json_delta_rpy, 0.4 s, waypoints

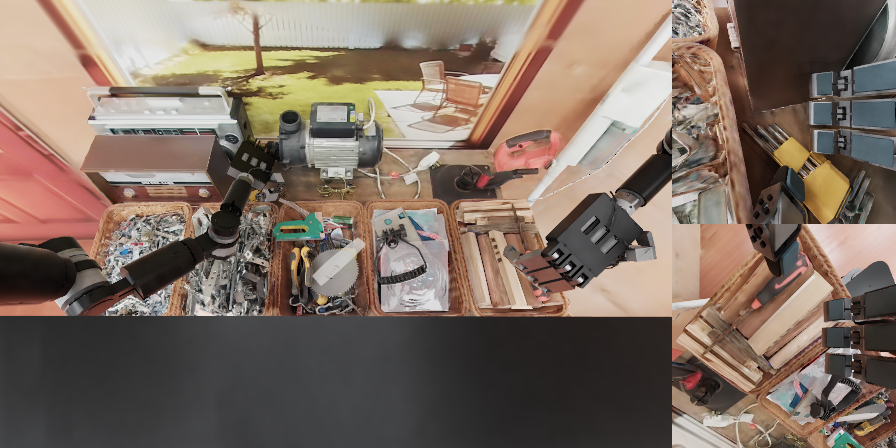R 289 -480 202, 38 -8 -92, 9 -99 12, 60, tips -113 -58 135, -121 -126 136, -96 -146 136, -73 -166 129. L 581 237 36, -23 43 -88, 88 48 1, 32, tips -110 68 130, -104 107 130, -78 123 128, -56 142 121. Base. Head 0 63. Camera 42 0 864, 45 -1 -89, 0 -100 1

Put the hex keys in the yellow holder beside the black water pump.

{"right": {"thumb": {"thumb_x": -0.1, "thumb_y": -0.8, "thumb_z": -0.5}, "index": {"index_x": 0.2, "index_y": 0.2, "index_z": 0.0}, "middle": {"middle_x": -0.6, "middle_y": -0.7, "middle_z": 0.0}, "ring": {"ring_x": 0.4, "ring_y": 0.5, "ring_z": 0.0}}, "left": {"position": {"x": -0.4, "y": -0.8, "z": 3.2}, "rotation": {"roll": 0.2, "pitch": -0.2, "yaw": -0.3}, "grip": 0.44, "thumb": {"thumb_x": -1.3, "thumb_y": -4.2, "thumb_z": 3.0}, "index": {"index_x": -8.0, "index_y": 10.8, "index_z": 7.9}, "middle": {"middle_x": -12.5, "middle_y": 16.9, "middle_z": 5.2}, "ring": {"ring_x": -11.6, "ring_y": 16.8, "ring_z": 4.7}}}
